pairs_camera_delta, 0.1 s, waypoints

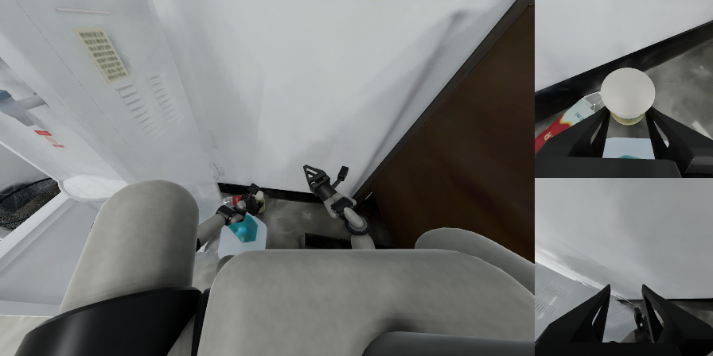R 155 -28 582, -47 -72 51, 35 38 86, 49. L -49 126 793, 49 -4 87, 79 43 -43, 53. Base. Camera 743, -1 -70 -72

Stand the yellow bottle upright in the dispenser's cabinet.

R: position x=+0 y=+0 z=-1 rotation rx=-0.6 ry=-0.2 rz=-0.3 grip=+1 | L: position x=+3 y=-20 z=-19 rotation rx=-0.6 ry=+0.4 rz=+0.1 grip=-41
